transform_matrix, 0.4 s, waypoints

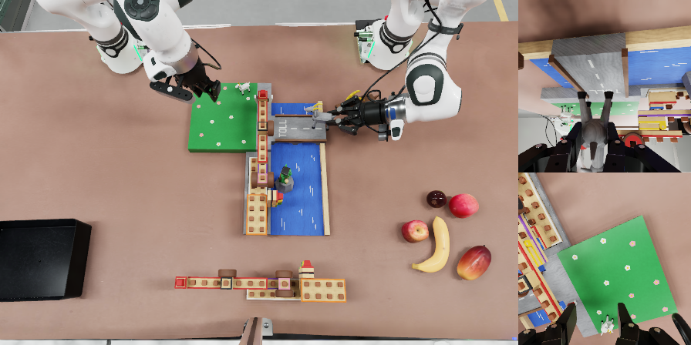R 338 -130 267, -7 16 -98, -40 -91 -12, 48. L 347 257 137, -16 -85 -51, 98 -18 -1, 30. Camera 855 34 1047, -33 -1 -94, 0 100 -2
right matrix: 0.913 -0.402 -0.071 0.338 -0.387 -0.908 0.162 -0.130 -0.129 -0.121 -0.984 0.267; gripper: 0.048
left matrix: 0.081 0.984 -0.158 0.347 0.501 -0.177 -0.847 0.257 -0.861 -0.011 -0.508 0.137; gripper: 0.030

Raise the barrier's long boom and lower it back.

right matrix: 0.978 -0.205 -0.042 0.310 -0.201 -0.977 0.072 -0.035 -0.056 -0.062 -0.996 0.243
left matrix: 0.113 0.975 -0.189 0.348 0.494 -0.221 -0.841 0.170 -0.862 0.002 -0.506 0.136; gripper: 0.000
